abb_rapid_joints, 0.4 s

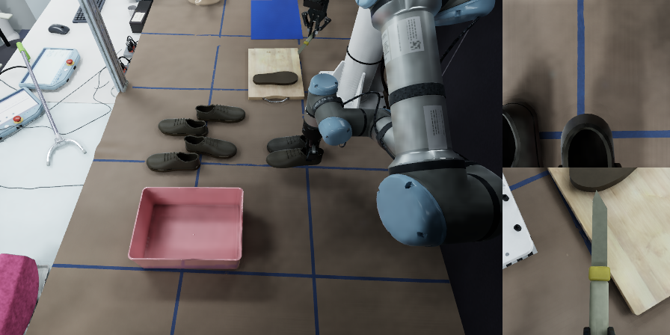R joints -1 -104 131 -60 82 27, 158 -269 102, 12 23 -97, 88 -47 0, 18. L joints -17 -72 -128 -115 -102 102, 213 405 95, 0 -1 -100, 1 100 -1, 45. Camera 382 1123 1031, 2 -57 -82, -100 -3 -1
T_ROB_R: MoveAbsJ [-0.5,-103.6,130.6,-59.6,81.8,27.4], vmax, fine, tool0;
T_ROB_R: g_MoveTo 17.7;
T_ROB_L: MoveAbsJ [-17.2,-72.2,-127.5,-115.4,-101.8,102.2], vmax, fine, tool0;
T_ROB_L: g_MoveTo 44.7;

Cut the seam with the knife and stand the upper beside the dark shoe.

T_ROB_R: g_MoveTo 0.3;
T_ROB_L: MoveAbsJ [-16.5,-73.2,-124.9,-117.1,-101.3,101.7], vmax, fine, tool0;
T_ROB_L: g_MoveTo 4.8;
